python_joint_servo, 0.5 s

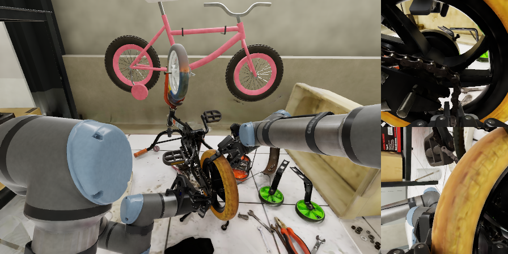R joints -87 -93 -114 -80 154 -19, 428 -197 266, -18 89 -42, 8 -42 -91, 54. L joints -113 -121 -133 43 47 22, 382 -173 133, 31 -87 -38, -94 -34 0, 10. Camera -127 -11 705, 88 -15 -45, -17 -99 0
right.servo_j([-1.513, -1.627, -1.989, -1.394, 2.685, -0.334])
right.gripper.move(0.054)
left.servo_j([-1.968, -2.117, -2.321, 0.750, 0.817, 0.390])
left.gripper.move(0.010)

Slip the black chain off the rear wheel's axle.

right.gripper.move(0.014)
left.servo_j([-1.972, -1.965, -2.389, 0.668, 0.821, 0.387])
left.gripper.move(0.000)
